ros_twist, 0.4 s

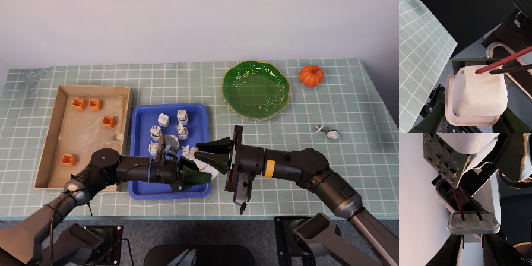R 167 -12 350, 23 97 -7, -96 24 17, 13. L 139 -19 263, -8 -97 -22, -64 -12 76, 31. Camera -3 -2 900, 36 -1 -93, -4 -100 0

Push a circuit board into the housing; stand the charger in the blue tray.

right_twist: {linear: {x: -0.003, y: 0.000, z: 0.002}, angular: {x: 0.00, y: 0.00, z: 0.02}}
right_gripper: {position: 0.000}
left_twist: {linear: {x: -0.001, y: -0.002, z: 0.001}, angular: {x: 0.00, y: 0.00, z: 0.00}}
left_gripper: {position: 0.000}
